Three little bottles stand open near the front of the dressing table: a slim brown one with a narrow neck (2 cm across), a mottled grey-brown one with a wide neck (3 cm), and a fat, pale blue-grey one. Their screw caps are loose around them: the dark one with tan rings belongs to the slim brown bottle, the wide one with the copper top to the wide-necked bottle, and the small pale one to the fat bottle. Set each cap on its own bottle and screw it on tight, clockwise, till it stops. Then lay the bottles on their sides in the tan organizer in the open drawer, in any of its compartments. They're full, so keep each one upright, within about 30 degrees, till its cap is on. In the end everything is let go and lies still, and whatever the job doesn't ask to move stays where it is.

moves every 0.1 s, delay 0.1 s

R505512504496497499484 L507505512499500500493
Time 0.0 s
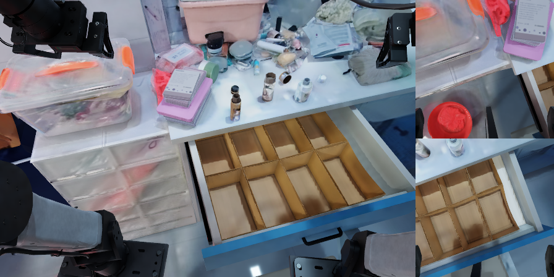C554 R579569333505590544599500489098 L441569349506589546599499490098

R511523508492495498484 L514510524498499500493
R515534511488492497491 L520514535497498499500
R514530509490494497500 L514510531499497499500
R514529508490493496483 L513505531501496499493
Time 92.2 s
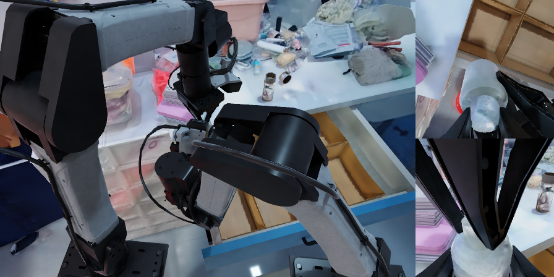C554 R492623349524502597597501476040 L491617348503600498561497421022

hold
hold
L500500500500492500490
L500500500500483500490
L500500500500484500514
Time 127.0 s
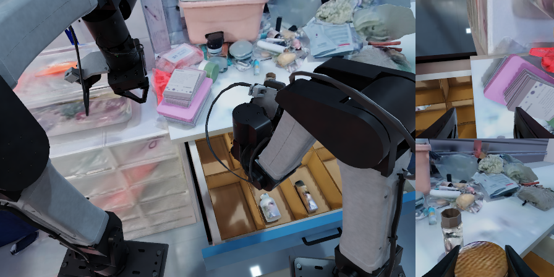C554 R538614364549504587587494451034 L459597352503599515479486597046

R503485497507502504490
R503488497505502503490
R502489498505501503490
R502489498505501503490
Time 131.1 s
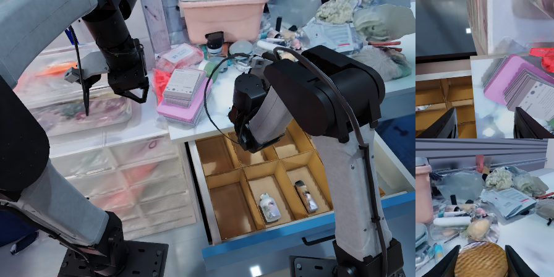C554 R540612389552496585585503448034 L459597351503599515479486597046

R502500506
R501500506
R501499506
R501500506
R501500505
R501500505
R501500505
R501500505
R501500505
R501500505
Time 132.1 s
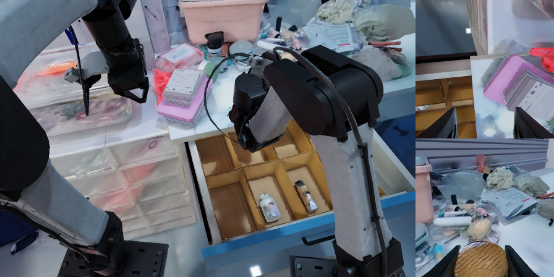C554 R540612390552495585585503448034 L459597351503599515479486597046

R501499503
R500499502
hold
hold
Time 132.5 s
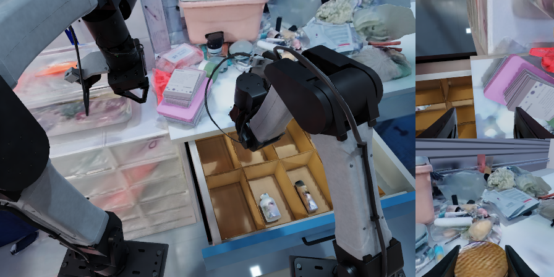C554 R540613391551495586586503449034 L459597351503599515479486597046

hold
R500503500
R500507501
R500509500
R500509500
R501504500
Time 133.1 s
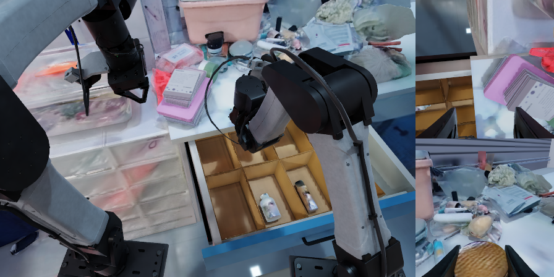C554 R540615391551496586586502449034 L459597351503599515479486597046

R501504500
R501505500
R500504500
R500502499
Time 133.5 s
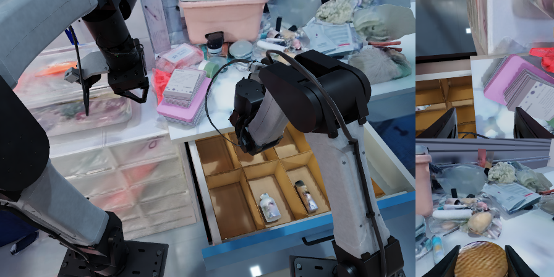C554 R540618391551496586586501449034 L459597351503599515479486597046

hold
R500498499
R500498499
hold
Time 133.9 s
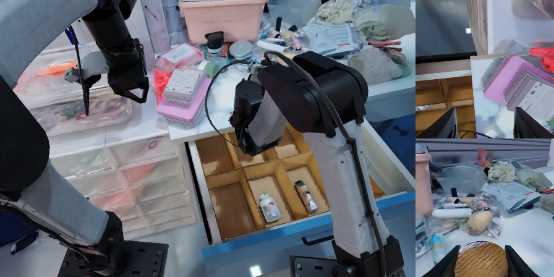C554 R540618391551496586586502449034 L459597351503599515479486597046

hold
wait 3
R500499499501500500522
R500500499501500500522
R500501500500500500515
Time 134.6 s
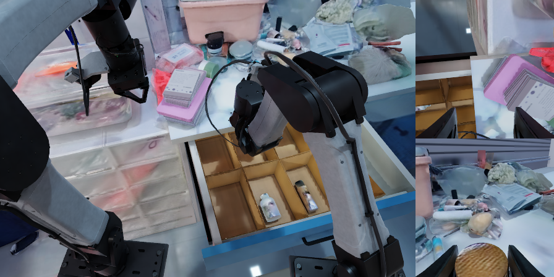C554 R540618391551495586586503449046 L459597351503599515479486597046

hold
hold
hold
R499510499497499500507
R498518499495499501507
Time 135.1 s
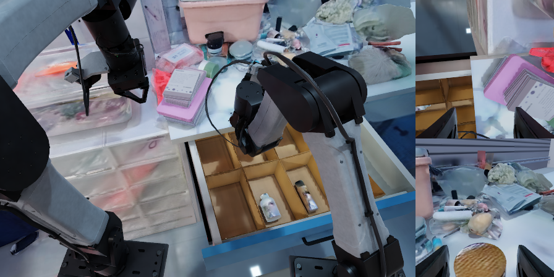C554 R540618391551494586586503449055 L459597351503599515479486597046

R497524498493499501500
R497526498492499501500
R497522498493499501500
R498519498495500501500
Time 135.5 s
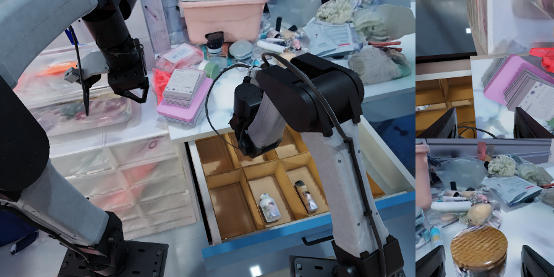C554 R540622391551499586586501449060 L459597351503599515479486597046

R499518498497500501500
R499517498
R498515498
R498510499
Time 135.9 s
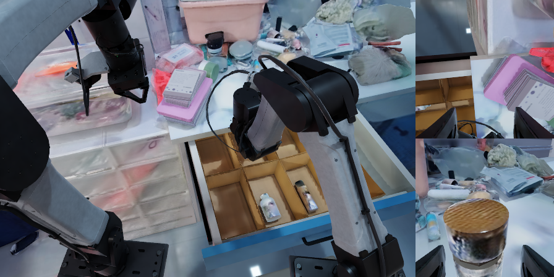C554 R540628391551502586586499449060 L459597351503599515479486597046

R497506500
R497502500
R498500500
R498499499
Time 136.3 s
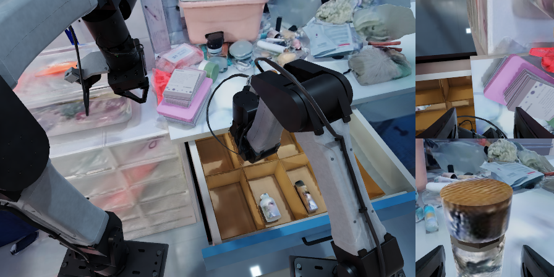C554 R540631391551503586586498449060 L459597351503599515479486597046

R498499499
R498499499
R498499499
R498500499
R498500499
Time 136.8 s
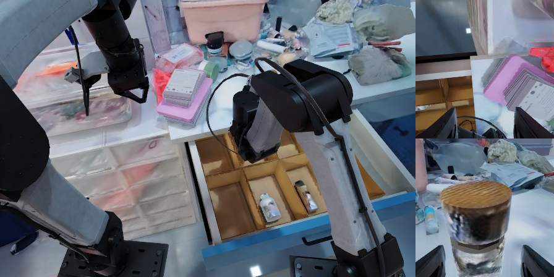C554 R540630391551502586586499449060 L459597351503599515479486597046

R498500499
R498500499
R498500499
R498500499
R498500499
hold
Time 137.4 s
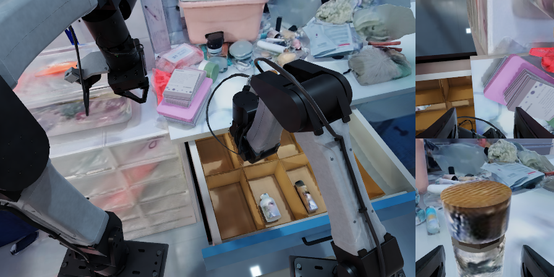C554 R540630391551502586586500449060 L459597351503599515479486597046

hold
hold
hold
R500500500499500499460
R500500500499500499460
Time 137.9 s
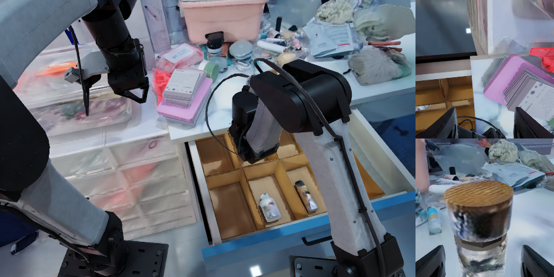C554 R540630391551502586586501449051 L459597351503599515479486597046

R500500500499500499479
R500500500499500499489
R500500500499500499489
R500500500499500499489
R494487495499499500490
R489474491499497500490
R486466488499497500490
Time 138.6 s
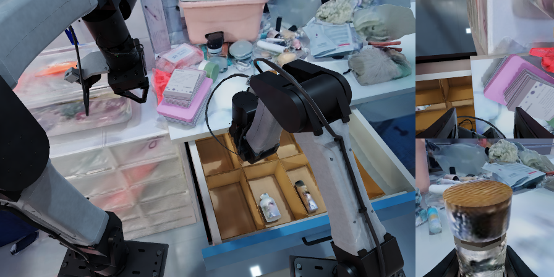C554 R539630390550503586586500450033 L459597351503599515479486597046

R478468482501496501490
R473474477503496502490
R470487471502495501490
R480491476502497501490
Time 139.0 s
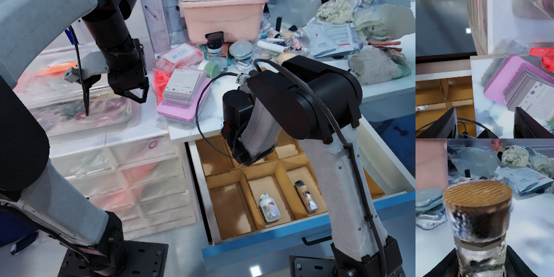C554 R530625385543504590590497457033 L459597351503599515479486597046

R482487477504498503490
R481482476505499504490
R477481472505498505490
R480480477505499505490
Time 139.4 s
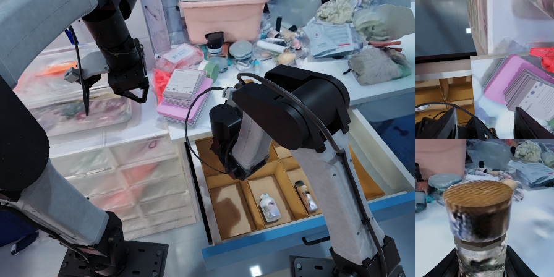C554 R521628377537506593593493463033 L459597351503599515479486597046

R480479477506499506490
R482481476506499506490
R478483472505498506490
R482483477505499506490
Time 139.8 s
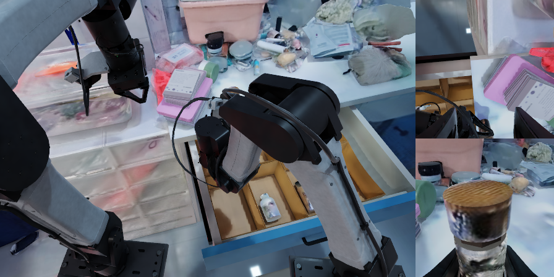C554 R511627369531505595595494469033 L459597351503599515479486597046

R481482477505499506490 L513502499499504501505
R482482477504499506490 L525504497498508501505
R478483473504499506490 L536506496497512501500
R482483477504499506490 L528507498497509501500
